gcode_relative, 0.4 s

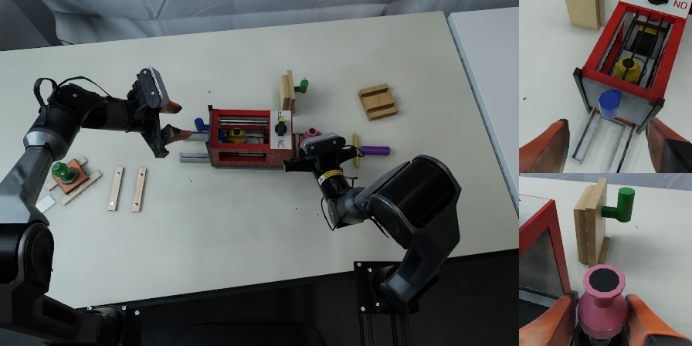R 347 -188 76, 90 9 -42, 10 -100 -1, 30. L 376 96 176, 17 -69 -71, -97 -24 0, 53. Camera 6 -2 869, 32 -7 -94, -14 -99 2

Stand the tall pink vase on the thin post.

T1 G91 G1 X0.0 Y0.0 Z0.0 A0.0 B0.0 C0.0 S18.3
T2 G91 G1 X0.0 Y0.0 Z0.0 A0.0 B0.0 C0.0 S52.3
